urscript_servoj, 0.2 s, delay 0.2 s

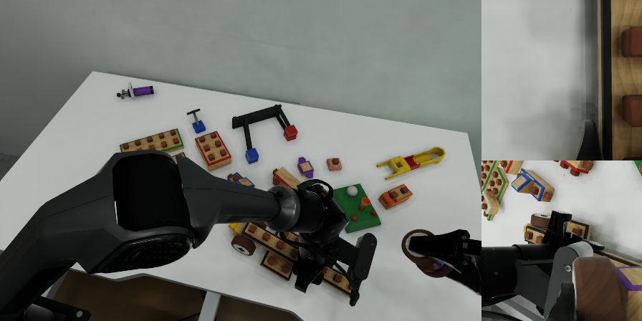R joints -37 98 -31 57 63 -76, 226 -280 175, 29 71 -65, 0 -67 -74, 75. L joints -58 141 -96 -8 44 52, 215 -129 35, -6 -14 -99, -96 28 2, 45. Camera 21 -22 643, 56 12 -82, 21 -98 0
servoj([-0.6478, 1.7096, -0.5455, 0.9959, 1.0949, -1.3230]) # right
rq_move(62) # right
servoj([-1.0123, 2.4594, -1.6752, -0.1480, 0.7725, 0.9049]) # left
rq_move(140) # left

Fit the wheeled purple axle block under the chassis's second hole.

rq_move(167) # right
servoj([-1.0134, 2.4817, -1.6804, -0.1574, 0.7392, 0.9049]) # left
rq_move(137) # left
